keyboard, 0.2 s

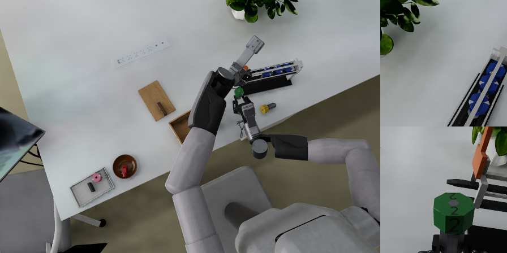R 219 1033 363, -23 28 93, 95 -14 27, 25. L 222 903 436, 47 71 52, 74 0 -67, 23. Camera 1120, 0 98 22, 100 0 0

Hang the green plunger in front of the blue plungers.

R> a2 w3 i2 e1 j4 x13 L> x15
